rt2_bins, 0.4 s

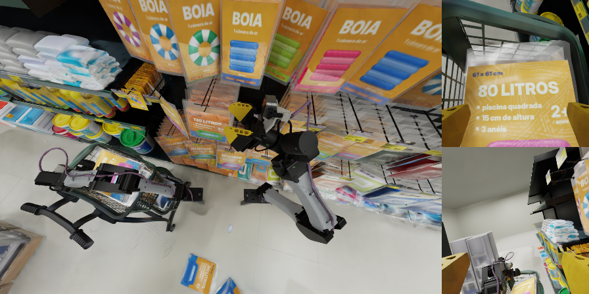R 133 -12 1434, 22 88 41, 96 -12 -25, 87. L 84 761 999, 43 55 -71, 90 -35 27, 94. Camera -90 7 1731, 43 2 -90, 3 -100 -1

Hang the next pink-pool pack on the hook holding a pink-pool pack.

0 129 130 124 125 132 129 18 128 127 127 127 128 128 1
